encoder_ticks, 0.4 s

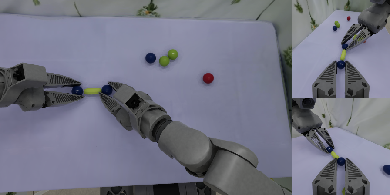R joints -37 -16 -52 -95 41 -50 -9, 594 184 27, 54 58 -62, 73 -68 0, 33. L joints -12 52 118 -51 -56 -10 -61, 595 276 24, 15 -59 -80, -97 -25 0, 34. Camera 440 103 622, 21 -6 -98, -3 -100 5
1624,1870,1454,972,2519,1477,1941,33,1908,2641,3386,1468,1412,1929,1351,34

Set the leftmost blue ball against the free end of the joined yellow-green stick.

1624,1870,1454,972,2519,1477,1941,25,1902,2645,3389,1449,1415,1940,1361,23
